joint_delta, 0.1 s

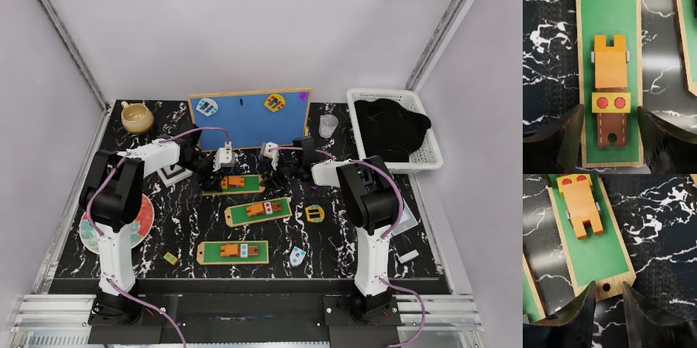R joints 19 121 66 8 -49 -38, 403 -48 26, 19 86 -47, 98 -21 1, 24. L joints -16 121 82 -32 43 63, 392 92 29, 3 -72 -70, -100 -5 1, 53. Camera -124 -21 889, 54 -2 -84, 0 -100 2

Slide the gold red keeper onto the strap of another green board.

R502497502478507496499 L506481508455499507501
